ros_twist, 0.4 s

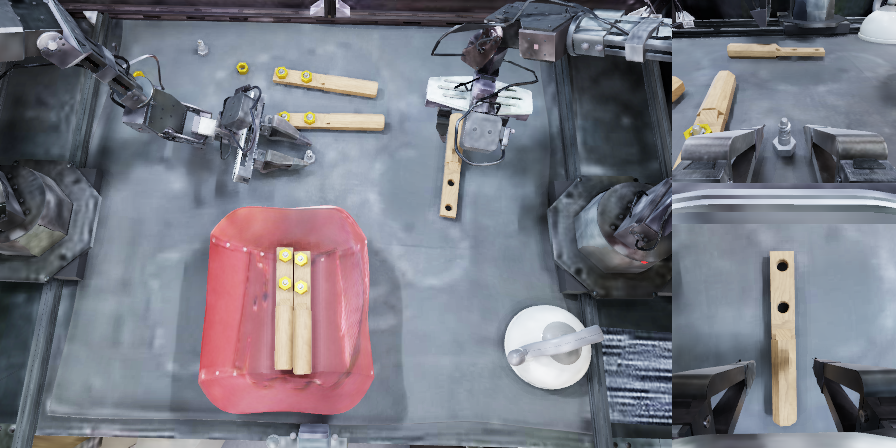R 145 -222 75, -24 3 -97, 15 99 0, 47. L 136 37 25, -9 -96 -26, -100 10 0, 31. Camera -246 -27 831, 30 1 -95, 3 -100 0

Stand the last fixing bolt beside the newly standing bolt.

right_twist: {linear: {x: 0.000, y: 0.000, z: 0.000}, angular: {x: 0.00, y: 0.00, z: 0.00}}
right_gripper: {position: 0.046}
left_twist: {linear: {x: 0.002, y: 0.025, z: 0.027}, angular: {x: 0.00, y: 0.00, z: 0.00}}
left_gripper: {position: 0.032}
